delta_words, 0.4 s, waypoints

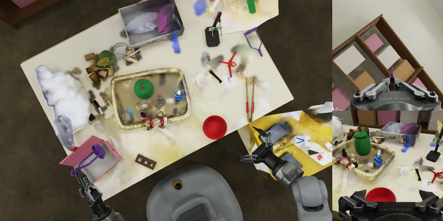R 291 1061 -32, -55 58 60, 74 0 68, 102. L -293 924 -144, -36 -35 87, 70 -71 1, 9. Camera 1263, 0 100 6, 100 0 0

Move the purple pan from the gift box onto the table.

L right 83 down 3 away 37 tipaway 3 cw 16 tipleft 21 close 9
